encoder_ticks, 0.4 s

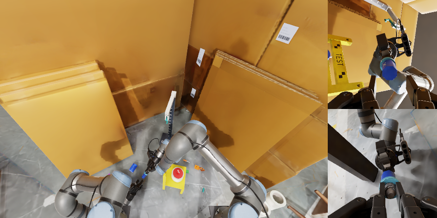R joints -43 -159 -99 -8 141 -52, 352 172 386, -53 56 -63, 85 32 -43, 17. L joints -14 -211 -86 -120 49 -244, 297 230 320, 54 -56 63, -20 64 74, 44. Camera -73 52 1576, 70 -1 -72, 0 -100 2
1559,243,921,1954,3653,1459,17,1893,-353,1073,685,2604,-726,44

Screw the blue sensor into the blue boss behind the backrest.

1559,244,921,1954,3653,1459,0,1728,-325,1088,503,2532,-520,44
